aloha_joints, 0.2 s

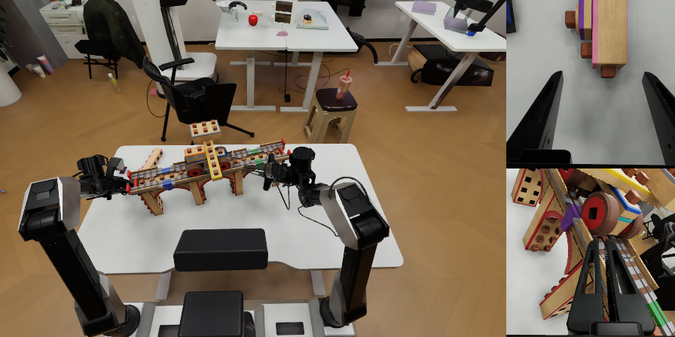R joints 19 111 -56 -46 54 -41, 375 -61 227, 28 96 -5, 80 -20 56, 5. L joints 17 121 -67 -2 -20 22, 462 403 51, 69 -17 -70, -23 -97 1, 64. Camera -86 -54 804, 62 -4 -78, -4 -100 1
[0.299, 2.106, -1.168, -0.043, -0.348, 0.390, 0.68, 0.327, 1.941, -0.973, -0.811, 0.937, -0.722, 0.05]

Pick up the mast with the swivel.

[0.284, 2.144, -1.185, -0.065, -0.337, 0.376, 0.69, 0.327, 1.941, -0.973, -0.811, 0.937, -0.722, 0.05]
